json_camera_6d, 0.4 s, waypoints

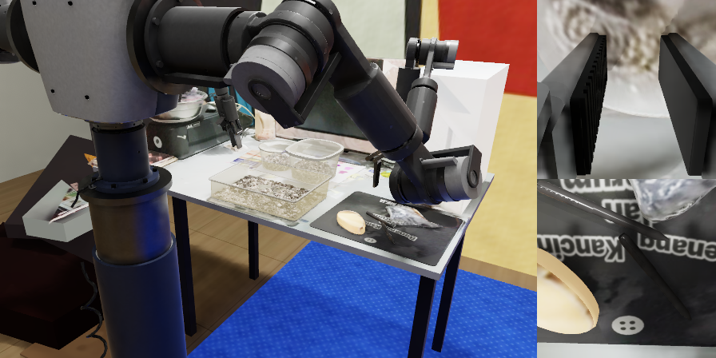R 306 28 1083, -4 93 37, 83 24 -51, 74. L -122 -135 1656, 20 82 53, -65 -29 70, 23. Camera 539, 0 -92 -39
{"right": {"position": [0.306, 0.028, 1.083], "rotation": [0.563, -0.286, 0.775, 0.825, 0.236, -0.513], "gripper": 0.074}, "left": {"position": [-0.122, -0.135, 1.656], "rotation": [-0.730, 0.492, -0.475, -0.653, -0.293, 0.699], "gripper": 0.023}}

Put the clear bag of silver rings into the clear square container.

{"right": {"position": [0.303, 0.028, 1.084], "rotation": [0.563, -0.284, 0.776, 0.825, 0.236, -0.513], "gripper": 0.074}, "left": {"position": [-0.135, -0.124, 1.633], "rotation": [-0.748, 0.440, -0.497, -0.644, -0.298, 0.705], "gripper": 0.024}}
